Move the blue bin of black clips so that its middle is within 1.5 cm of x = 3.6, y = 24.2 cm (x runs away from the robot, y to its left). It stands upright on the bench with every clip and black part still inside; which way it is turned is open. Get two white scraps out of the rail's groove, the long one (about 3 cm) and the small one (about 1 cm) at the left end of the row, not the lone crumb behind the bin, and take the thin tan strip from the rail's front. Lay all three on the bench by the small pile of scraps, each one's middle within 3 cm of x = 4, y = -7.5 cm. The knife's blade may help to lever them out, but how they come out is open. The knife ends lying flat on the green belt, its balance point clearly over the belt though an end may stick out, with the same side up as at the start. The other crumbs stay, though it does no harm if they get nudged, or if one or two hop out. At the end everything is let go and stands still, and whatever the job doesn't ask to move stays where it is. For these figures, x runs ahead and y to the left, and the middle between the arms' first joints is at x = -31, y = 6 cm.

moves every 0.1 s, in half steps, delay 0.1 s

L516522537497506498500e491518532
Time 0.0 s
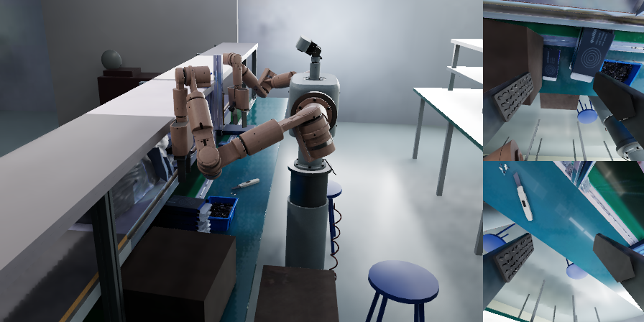C521 R495659804505600498449504586082e526621844 L449646596500600500507500600082e471617560

R504502501 L547562607491516496500e482554593
R504504501 L558570624492520497500e484560609
R504502501 L534536568498512499500e495534559
R504502501 L510510518
R504502501 L499502504
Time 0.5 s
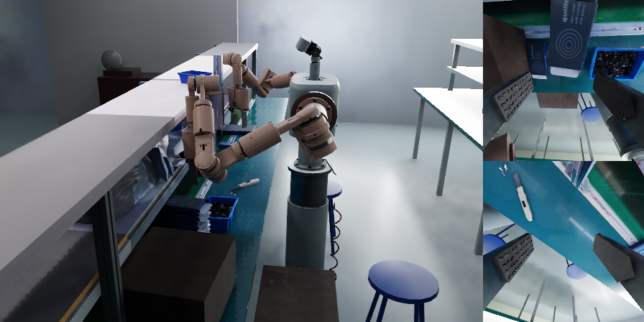C521 R495659804504600498449504586082e526621844 L457656613503600494517505598082e469625575

R504502501 L499502504
hold
R503502499
R503502499
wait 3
L501512517e498506513
L505546565501498496500e499526545
L514588624500498488500e505550584
L528622669500498488500e516568618
L545640697502498494500e534578637
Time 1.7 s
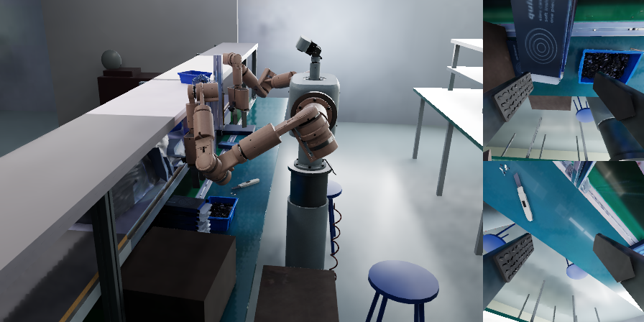C521 R495659803504600498449504586082e526621844 L458668631506600495514504599082e470631587

L563642706503502499500e550576646
L574628701504508505500e563564642
L573600680506510509500e566548625
L564568643508508510500e558532598
L543536588504506508500e538516559
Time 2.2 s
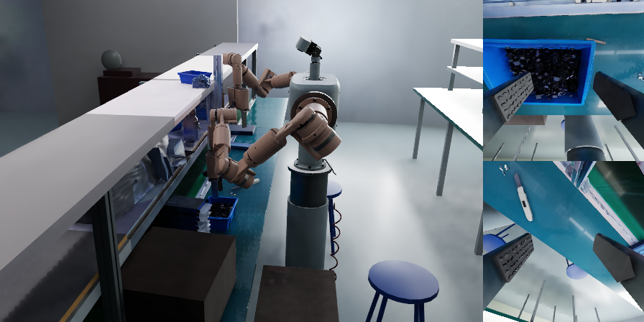C521 R495659803505600498449504586082e526621844 L473700680502600498517502599082e482647619

L519512534e515504524
L504502508
hold
hold
hold
L500504500500500500460
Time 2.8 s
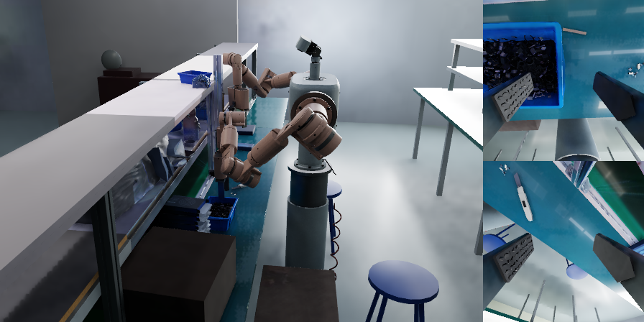C521 R495659803505600498449504586082e526621844 L478704688501600500519500598082e487649626

L501510498500500500460
L499512497500500500472
L499510497500502500486
L501508498e517518504
L501508498e517520507
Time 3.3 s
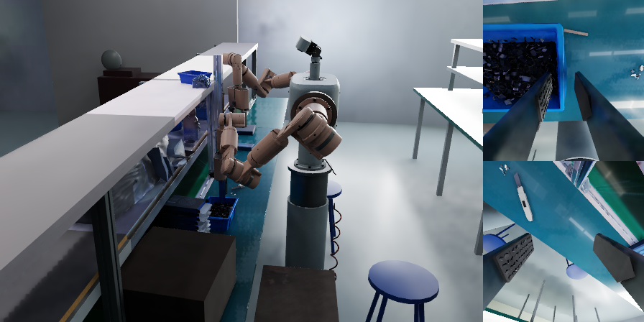C521 R495659803505600498449504586082e526621844 L477705687500600499519501598029e487650625

L502508501
L500508500
L501506498
L501506498
L500506500
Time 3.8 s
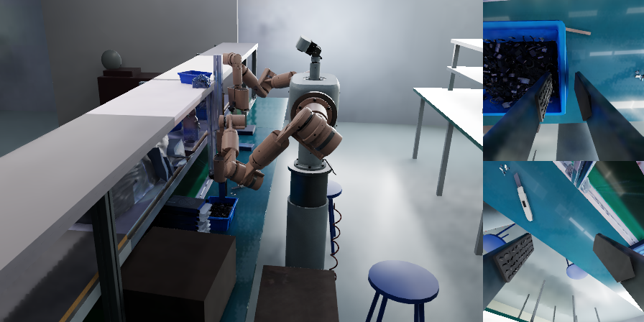C521 R495659803505600498449504586082e526621844 L477707687500600499519501598029e489653626

L500504500e511512505
L500504500e514514504
L503506499
L501506498
L500504500
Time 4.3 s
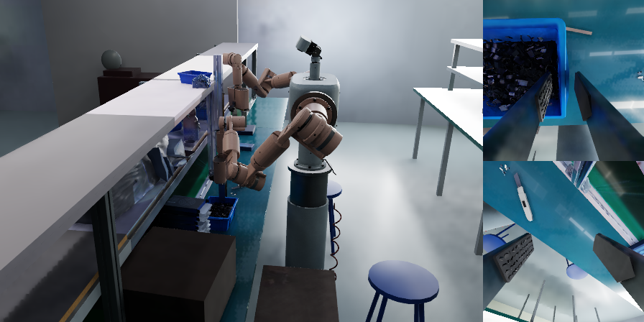C521 R495659803505600498449504586082e526621844 L477709687500600499519501598029e491655626

L500504500500502500500
L500504500
L501506498
L501504498
hold
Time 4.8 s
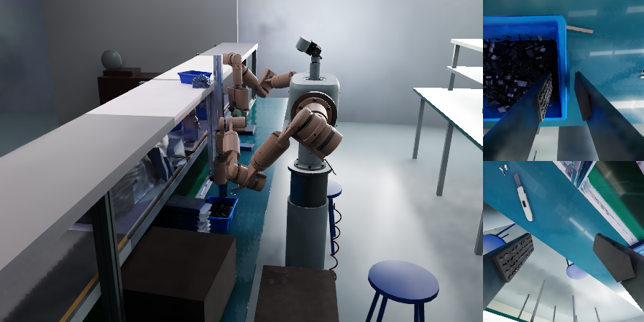C521 R495659803505600498449504586082e526621844 L477709687500600499520501598029e491655626

Le508506503
Le508506503
hold
hold
hold
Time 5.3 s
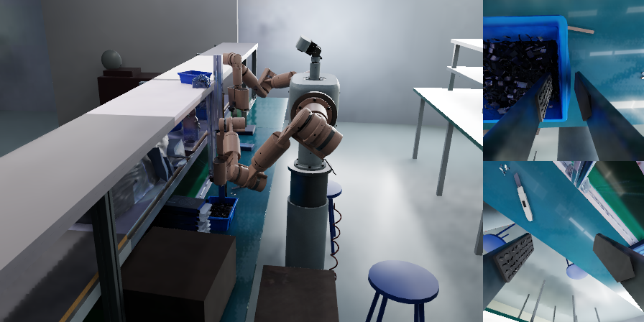C521 R495659803505600498449504586082e526621844 L477710687500600499520501598029e492656626

L500500500500500500493
L500500500500500500493
L500500500500500500486
L500500500500500500487
L500500500500500500491
L500500500500500500493
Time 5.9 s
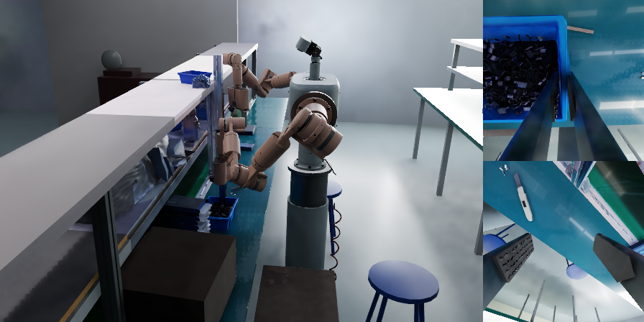C521 R495659803505600498449504586082e526621844 L477710687500600499520501598009e492656626

L500500500500502500494
L500500500500502500495
L500500500500502500495
L500496500
L500490500
L500484500
L500480500
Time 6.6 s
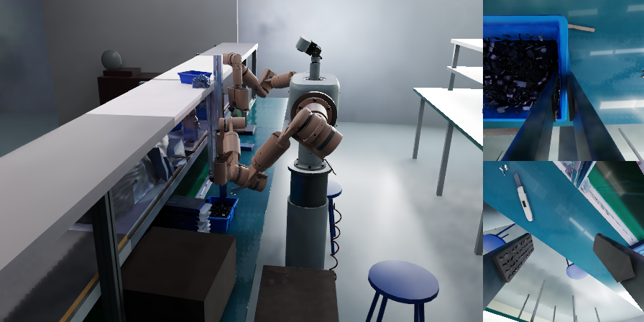C521 R495659803505600498449504586082e526621844 L477709686500600499521501598009e492656626

L499476502
L499474502
L501484503
L501494503
hold
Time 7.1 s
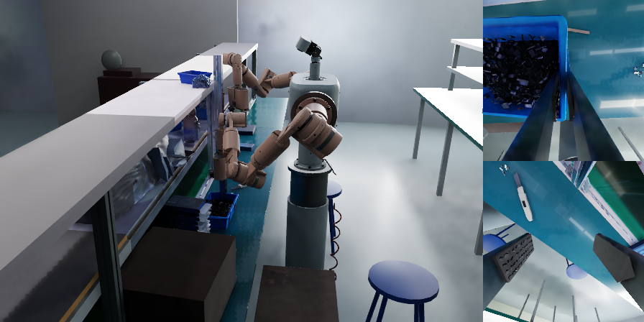C521 R495659803505600498449504586082e526621844 L477705687500600499521501598008e491655626

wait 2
L507500483500502500493e502510487
L524502449500508500493e504532462
L536506423500512500493e508546443
L531506434500510500493e509538453
L514504468e505518477
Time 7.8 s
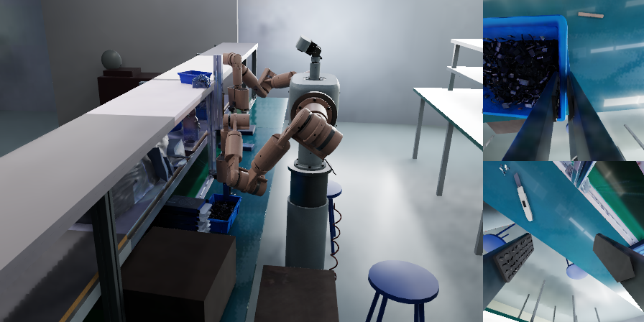C521 R495659803505600498449504586082e526621844 L483705675500600499528500596008e492659621

L503502492
hold
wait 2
L500512500e508508498
L500532500e523524498
L503538499e525528498
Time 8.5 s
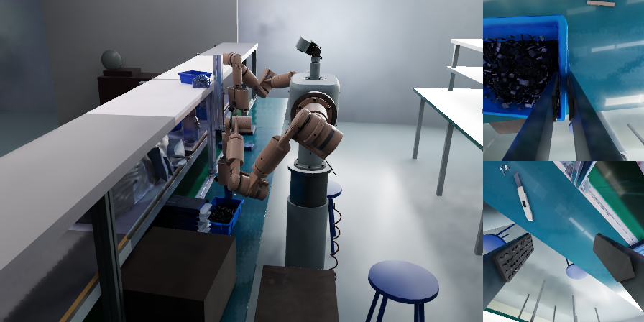C521 R495659803505600498449504586082e526621844 L482707675499600500528500596008e493662618

L503522499e516514498
L501506498
hold
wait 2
L501500498498500499514
L500500500500500500510
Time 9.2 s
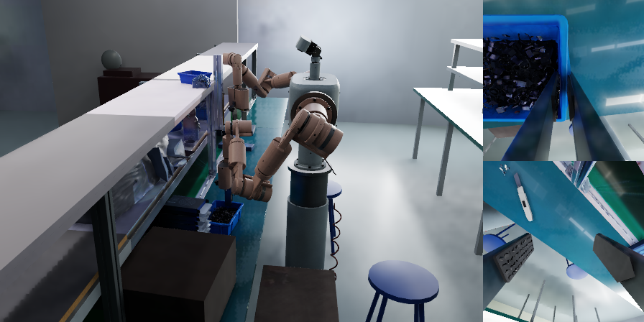C521 R495659803505600498449504586082e526621844 L483709675500600500529500596011e496665618

hold
hold
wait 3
L500484500
L500468500
L488456518
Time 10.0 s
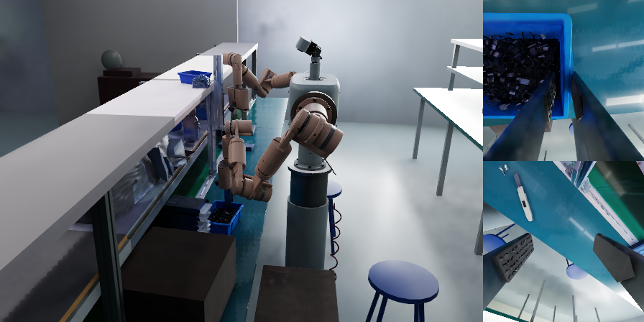C521 R495659803505600498449504586082e526621844 L483708674500600499528501596019e495664619

L473448537
L460440553
L453434560e456412545
L472458539e469440522
L491484511
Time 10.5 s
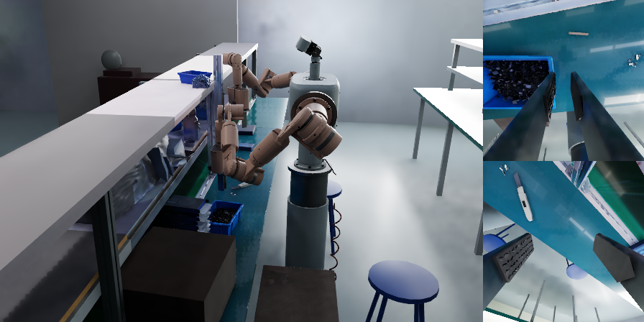C521 R495659803505600498449504586082e526621844 L474693685499600500529500596019e489651628

hold
hold
L497504501e500502500
L489514505502496504500e506508499
L476526511504492508500e511520495
L465538513507490512500e516528494
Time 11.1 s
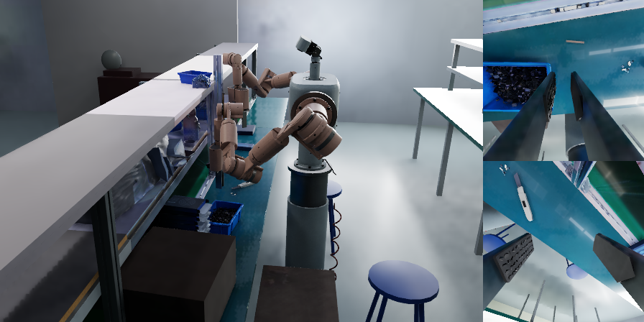C521 R495659803505600498449504586082e526621844 L472695687497600502526499597019e490651628

L458546513506486516500e523536491
L452552511507486519500e528542490
L446556510507488522500e532546488
L442556505507488526500e538550486
L442552500505490529500e541550484
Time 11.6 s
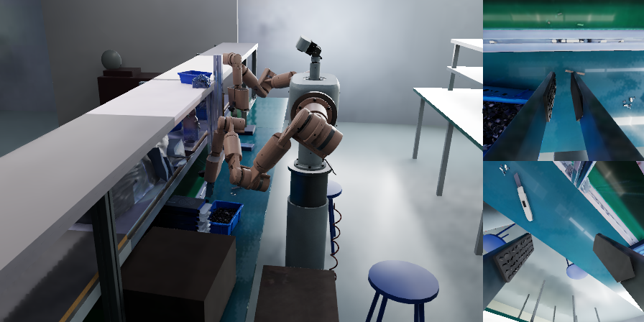C521 R495659803505600498449504586082e526621844 L457708690476597507514496599019e497661626

L446548498505492529500e544550484
L450540496502496530500e546548485
L457534493500498529500e546544485
L463526495500500529500e544540484
L470518495499502528500e543536485
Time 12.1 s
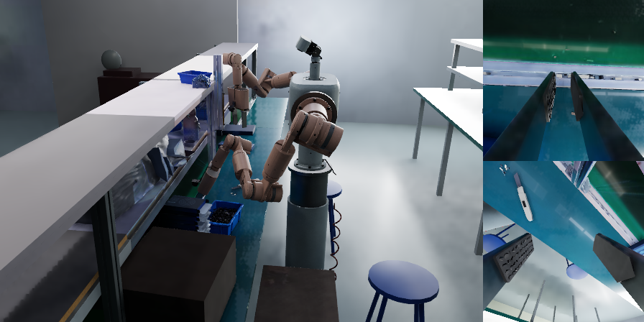C521 R495659803505600498449504586082e526621844 L445717689452587508511497599019e507672622

L479512496499504523500e539530487
L487508498500504519500e532524488
L491506499498502513500e524516492
L496502499497502508500e514508497
L500500500e507504497
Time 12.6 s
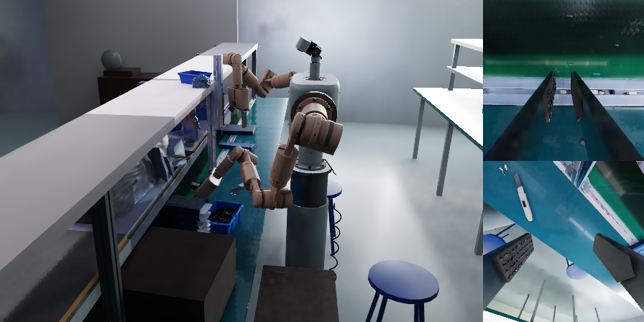C521 R495659803505600498449504586082e526621844 L440719688437577509514500599019e515678619

hold
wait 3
L501502498
L503504499
L503504499
L504504498e518508502
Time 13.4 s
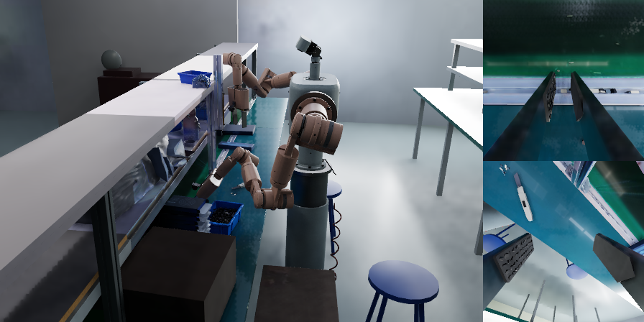C521 R495659803505600498449504586082e526621844 L440719688437577509514501599019e516679619

L502504497e521508504
L504504498
hold
hold
hold
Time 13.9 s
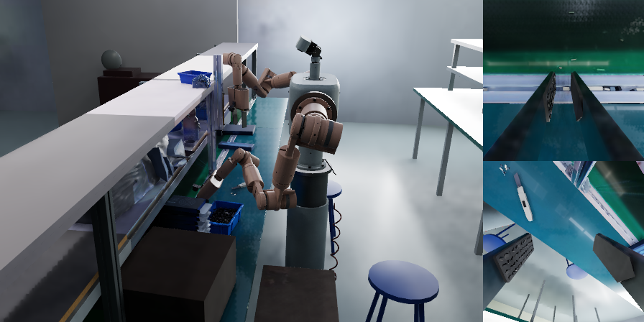C521 R495659803505600498449504586082e526621844 L441721687437577508514501599019e518680620

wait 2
L502502501
L501504503
L501506503
hold
L500502500
L500504500
L500504500e512504503
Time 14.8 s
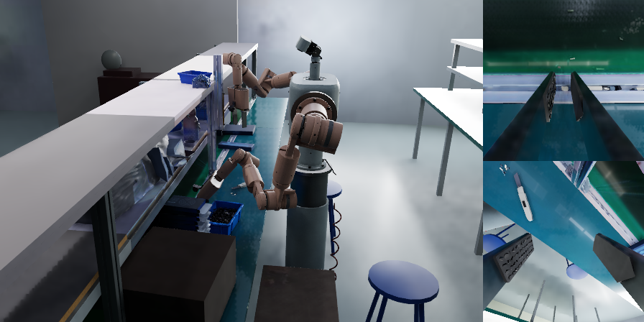C521 R495659803505600498449504586082e526621844 L441721688437577508515501599019e519680620

L500504500e512504503
L500506500
L500504500
L500500500
hold
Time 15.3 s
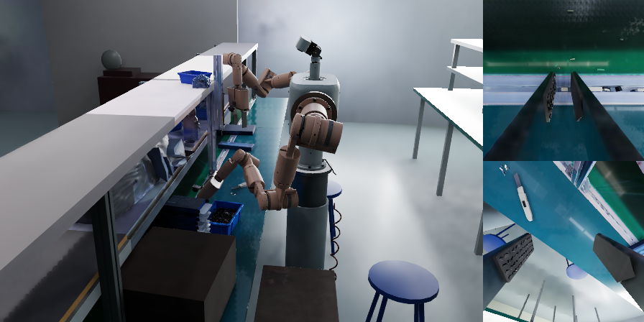C521 R495659803505600498449504586082e526621844 L440722688436577508514501599019e520680620

hold
hold
L502502501500500500517
L500502500500500500517
L500502500500500500505
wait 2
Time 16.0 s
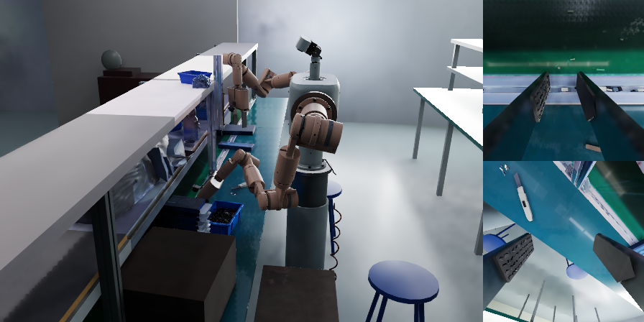C521 R495659803505600498449504586082e526621844 L440721688436576508514501599034e520680620

hold
hold
hold
L500496500
L500490500
L500492500
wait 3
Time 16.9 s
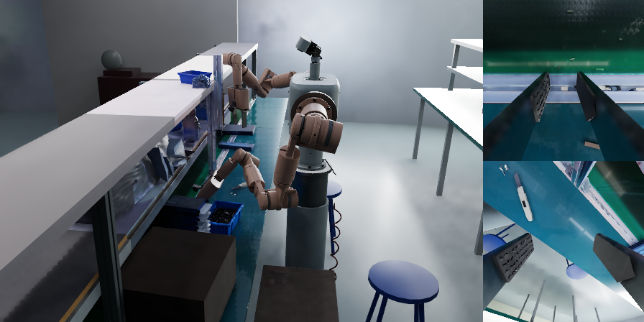C521 R495659803505600498449504586082e526621844 L441721688436577508514501599034e520680620

L502500501500500500481
L502500501500500500481
L500500500500500500495
hold
hold
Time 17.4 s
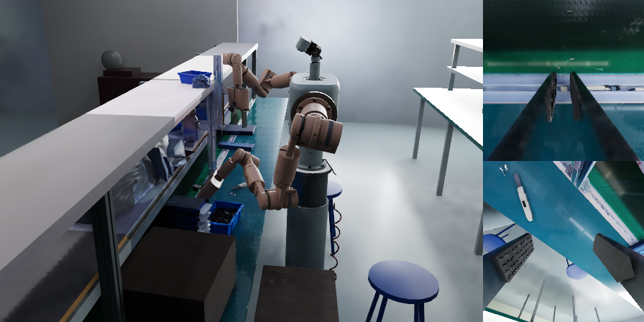C521 R495659803505600498449504586082e526621844 L441721688436577508514501599016e520680621

hold
L500502500
L500504500
L498504499
L498504499
L500506500
L500504500
L500502500
L501504498
L500504500
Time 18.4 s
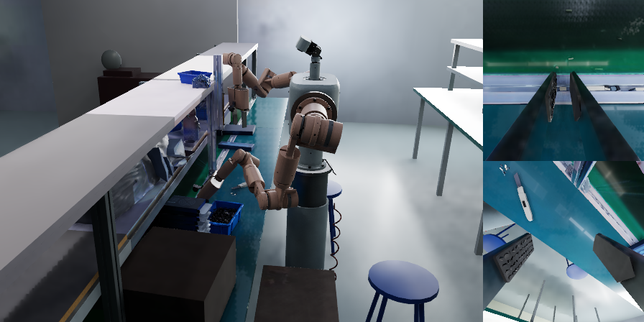C521 R495659803505600498449504586082e526621844 L441722689436577509515501599016e520680621

L500504500
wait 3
L500498500
hold
L500500500500500500492
L500502500500500500492
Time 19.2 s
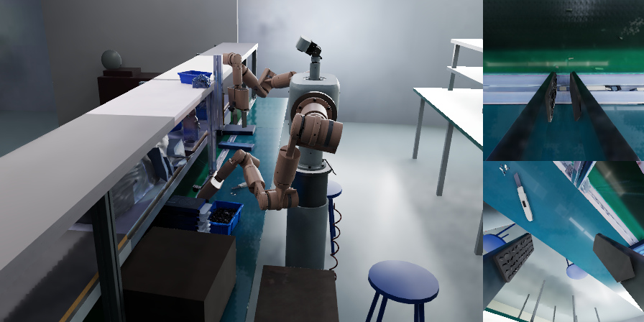C521 R495659803505600498449504586082e526621844 L441722689436576509515501599010e520680620

hold
hold
hold
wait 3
L500498500500500500495
L498496499500500500495
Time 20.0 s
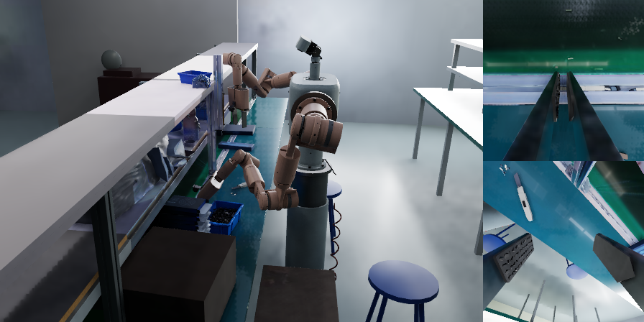C521 R495659803505600498449504586082e526621844 L441722689436576509515501599008e520680620

L498494499500500500495
L499494502500500500508
L499492502
L500492500
L500482500
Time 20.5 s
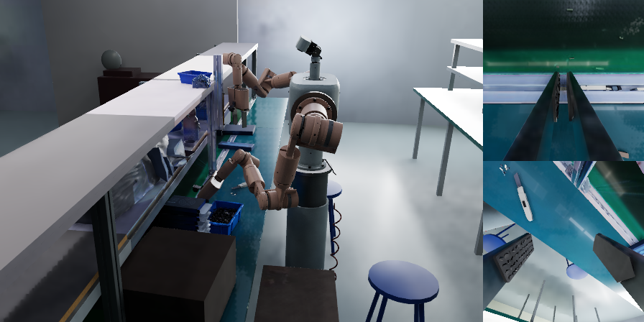C521 R495659803505600498449504586082e526621844 L441721688436577508514501599008e520680621

L500474500
L514452504
L525430509
L517454511
L504486505
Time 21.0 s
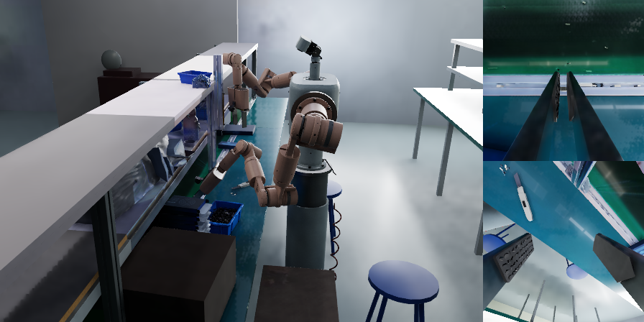C521 R495659803505600498449504586082e526621844 L444711689437577508514501599008e520678624

hold
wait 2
L501502506498506499500e497500498
L506508523498518496500e491500492
L515512546496536495500e480498482
L524512561496552495500e472498474
